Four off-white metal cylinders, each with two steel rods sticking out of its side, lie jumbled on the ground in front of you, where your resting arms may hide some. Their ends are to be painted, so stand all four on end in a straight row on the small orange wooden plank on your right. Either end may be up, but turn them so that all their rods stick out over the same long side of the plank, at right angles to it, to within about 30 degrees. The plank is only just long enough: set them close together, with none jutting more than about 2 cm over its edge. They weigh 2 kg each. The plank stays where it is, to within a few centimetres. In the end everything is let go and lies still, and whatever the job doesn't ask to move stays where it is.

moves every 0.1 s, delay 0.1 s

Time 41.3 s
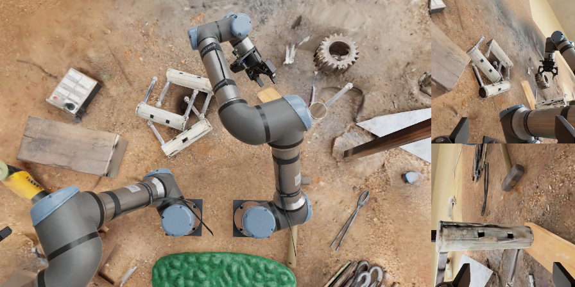C578 R551762369560552439459585532087 L348698232558547567561421502088

R417549541550515488500
R412547541551517491500
R408544540551519494500
R405541538551520497500
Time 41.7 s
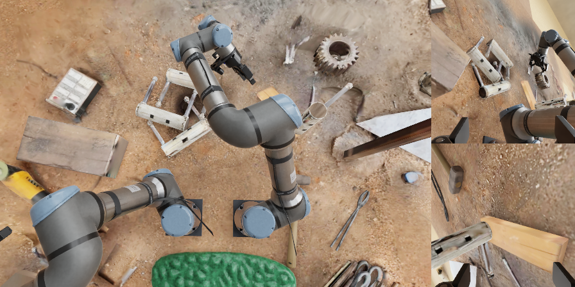C578 R531774379560567457473568568087 L348698232558547567561421502088

R402537535550521500500
R401533532548522502500
R401529528546523505500
R402524524543523508500
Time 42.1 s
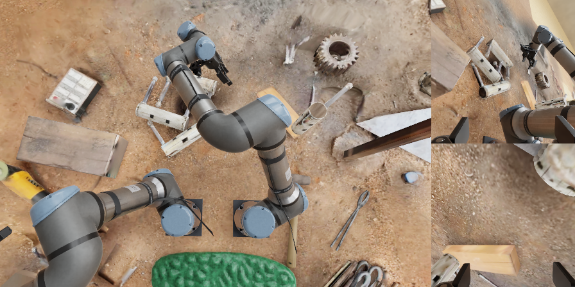C578 R507784388555581478488534593087 L348698232558547567561421502088

R405520520540523510500
R408516516537523512500
R413512513534522513500
R420509509530521514500
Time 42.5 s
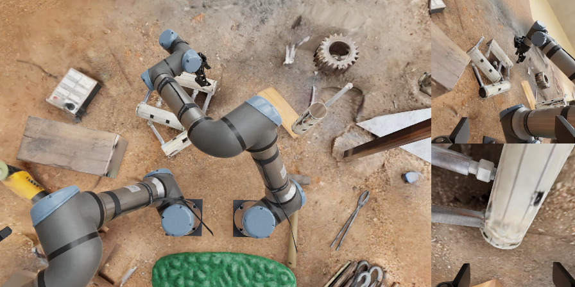C578 R484789393546589497505501600087 L348698232558547567561421502088

R427506506526519514500
R436504504522516513500
R446502502518514512500
R457500501514511510500
